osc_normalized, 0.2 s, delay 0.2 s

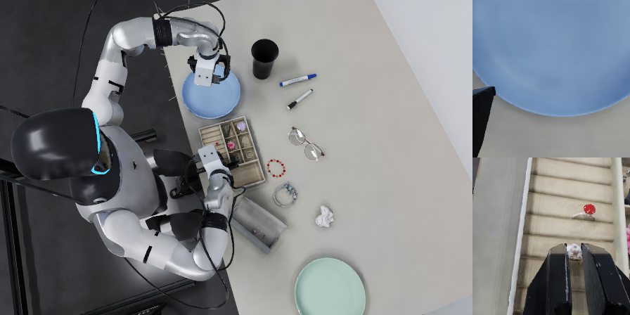R 244 40 40, 6 76 -65, 98 8 18, 8. L 290 268 113, -1 1 -100, -91 41 1, 83. Camera 241 -213 913, 7 25 -97, 97 -26 0

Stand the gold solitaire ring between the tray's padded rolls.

[0.001, -0.003, -0.018, 0.000, 0.000, 0.000, 0.96, 0.000, 0.000, 0.000, 0.000, 0.000, 0.000, -1.00]
